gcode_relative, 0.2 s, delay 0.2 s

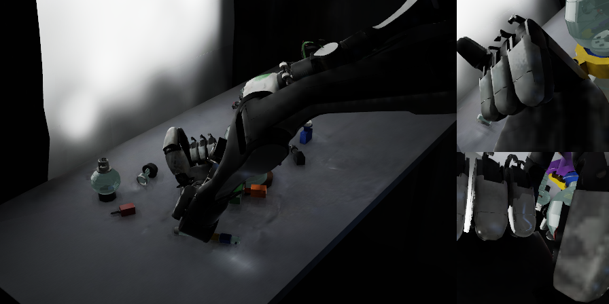R 471 -33 63, -18 46 -87, -93 -36 1, 16, tips 44 94 67, 45 52 72, 27 74 5, 40 74 -9, 51 73 -27. L 534 190 145, 94 15 32, 28 -86 -43, 20, tips 36 -96 68, 35 -49 69, 12 -75 5, 24 -76 -10, 38 -77 -26. Camera -248 942 737, 56 -66 -51, -76 -65 0

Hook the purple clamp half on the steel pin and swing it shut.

T1 G91 G1 X-6.5 Y1.7 Z0.2 A0.1 B0.0 C-6.9 S0.0
T2 G91 G1 X0.0 Y0.0 Z0.0 A0.0 B0.0 C0.0 S25.4
